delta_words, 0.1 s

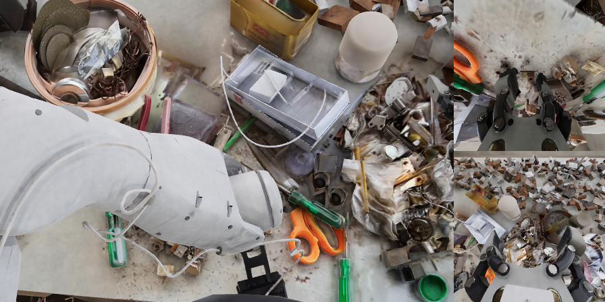R 339 686 327, 3 55 84, 100 0 -3, 120. L 10 900 143, 0 100 0, -96 0 -27, 34. Camera 920, 0 95 31, 100 0 0

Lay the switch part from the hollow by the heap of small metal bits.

L left 1 up 1 away 1 tipaway 0 open 7
